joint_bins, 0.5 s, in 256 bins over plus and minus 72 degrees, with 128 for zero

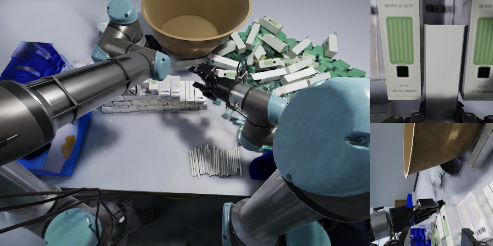R joints 82 -74 140 -218 -33 -114, 499 -10 239, 59 76 -26, -16 -21 -96, 68. L joints 66 -72 103 -135 -84 -24, 641 196 142, 26 1 -97, -3 100 0, 37. Camera 76 1 750, 42 3 -91, 3 -100 -2

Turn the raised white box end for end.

129 128 127 129 128 128 199 128 124 124 136 128 126 0
